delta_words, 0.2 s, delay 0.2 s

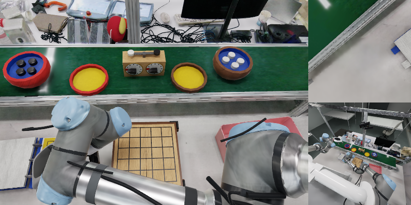R -286 745 99, 10 82 -57, -99 7 -8, 49, tips -34 97 205, -32 161 205, -24 122 123, -45 121 109, -64 116 91. L -473 388 358, 17 98 -6, 37 0 93, 42, tips 39 102 198, 35 158 200, 26 121 120, 47 120 105, 66 113 87. Camera 623, 4 85 53, 100 -5 0

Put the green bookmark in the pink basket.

R left 2 down 4 near 1 tipaway 0 close 3m500500500 L right 0 tipaway 0 open 9t500501500i500500500r500500500l500500500
